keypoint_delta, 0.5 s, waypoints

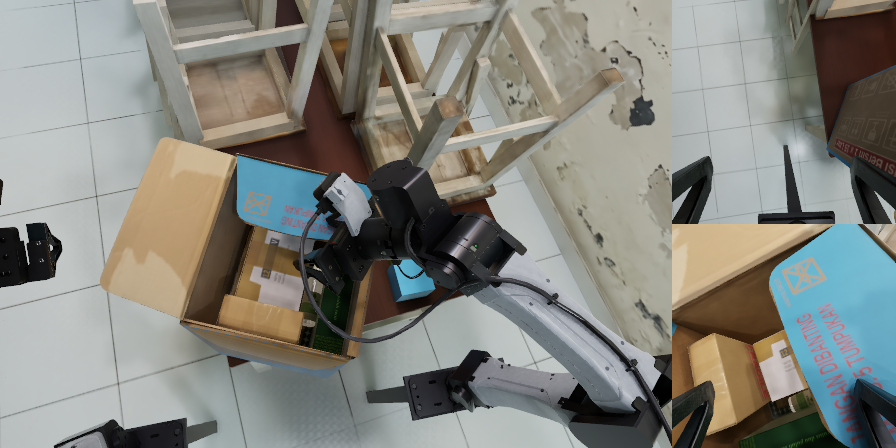R 38 603 224, -71 68 18, 48 28 83, 98. L -362 570 183, -6 89 44, 99 -2 17, 98. Camera 1062, 10 92 39, 99 -11 0

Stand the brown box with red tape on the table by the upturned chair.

R474485443565559484499502478 L500500500
